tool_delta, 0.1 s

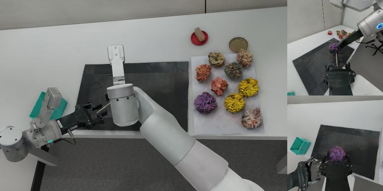R -223 740 396, -27 79 55, 96 20 20, 52. L -284 737 341, 75 41 52, 61 -11 -78, 27. Camera 853, -17 88 45, 98 19 0

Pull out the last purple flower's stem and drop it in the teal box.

R500500500500500500459 L499498500500499500501
